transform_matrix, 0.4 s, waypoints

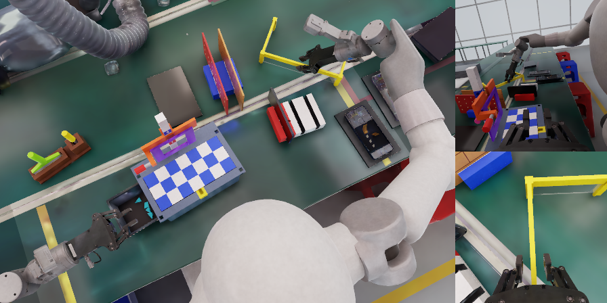R 518 -419 70, 44 45 -78, 72 -70 0, 29. L 256 206 265, 12 -99 2, -99 -12 -9, 20. Camera 90 43 1037, 26 -12 -96, -42 -91 0
right matrix: 0.541 0.716 0.441 0.518 0.556 -0.698 0.451 -0.419 0.631 0.001 -0.776 0.070; gripper: 0.029
left matrix: -0.092 -0.989 0.116 0.256 0.013 -0.118 -0.993 0.206 0.996 -0.090 0.024 0.265; gripper: 0.020

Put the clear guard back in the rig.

right matrix: 0.542 0.716 0.440 0.519 0.558 -0.698 0.448 -0.416 0.628 0.003 -0.778 0.057; gripper: 0.030
left matrix: -0.093 -0.989 0.116 0.256 0.012 -0.118 -0.993 0.206 0.996 -0.091 0.023 0.265; gripper: 0.021
